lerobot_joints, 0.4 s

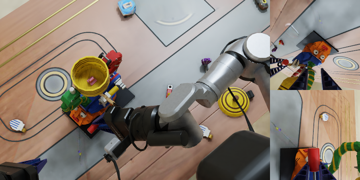R joints -89 -44 67 -123 -43 66 -89, 420 99 161, 54 57 -61, 71 8 70, 16. L joints -66 82 -43 -69 130 89 -57, 427 278 184, 4 -62 -78, 68 59 -44, 22. Camera 142 183 1201, 26 -21 -94, -63 -78 0
{"right_j1.pos": -89.2, "right_j2.pos": -44.3, "right_j3.pos": 67.0, "right_j4.pos": -123.1, "right_j5.pos": -42.7, "right_j6.pos": 65.7, "right_j7.pos": -88.6, "right_grip.pos": 16, "left_j1.pos": -66.1, "left_j2.pos": 82.0, "left_j3.pos": -43.2, "left_j4.pos": -68.7, "left_j5.pos": 129.8, "left_j6.pos": 89.0, "left_j7.pos": -56.7, "left_grip.pos": 21}

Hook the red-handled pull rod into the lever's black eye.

{"right_j1.pos": -88.9, "right_j2.pos": -44.8, "right_j3.pos": 67.4, "right_j4.pos": -123.9, "right_j5.pos": -40.8, "right_j6.pos": 66.2, "right_j7.pos": -88.4, "right_grip.pos": 0, "left_j1.pos": -66.2, "left_j2.pos": 82.0, "left_j3.pos": -43.3, "left_j4.pos": -68.7, "left_j5.pos": 129.8, "left_j6.pos": 89.0, "left_j7.pos": -56.7, "left_grip.pos": 20}
